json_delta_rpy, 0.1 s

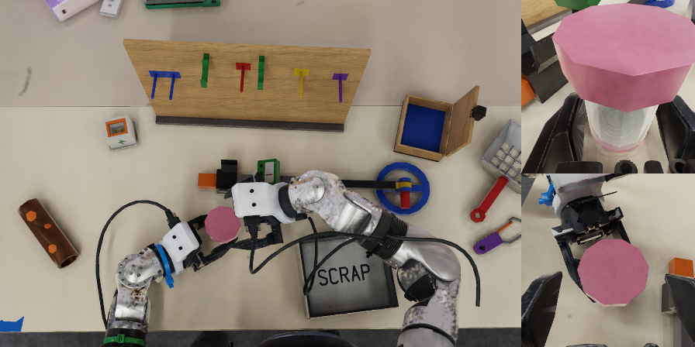R 258 78 96, -12 79 -61, 99 16 1, 77. L 256 94 30, 50 -82 -27, -86 -52 -1, 46. Camera 72 33 959, 29 0 -96, 0 -100 0

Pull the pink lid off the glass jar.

{"right": {"position": {"x": -1.5, "y": 5.6, "z": -4.2}, "grip": 0.97}, "left": {"grip": 0.01}}
